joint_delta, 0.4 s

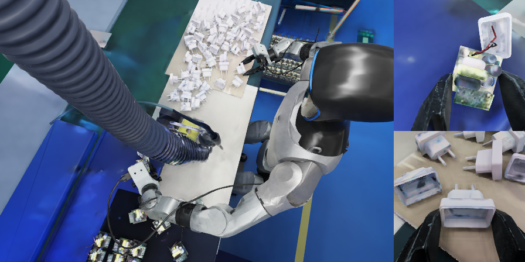R joints 24 -53 5 28 47 -30 50, 167 -314 15, 75 43 -51, 49 -87 -2, 43. L joints -53 52 -55 51 -50 3 -45, 401 189 32, 56 -56 -61, -70 -71 1, 39. Camera 194 236 758, 10 -30 -95, -95 -30 0

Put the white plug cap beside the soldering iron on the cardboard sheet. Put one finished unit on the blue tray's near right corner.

R499501499512494496500457 L499496492501510499499461
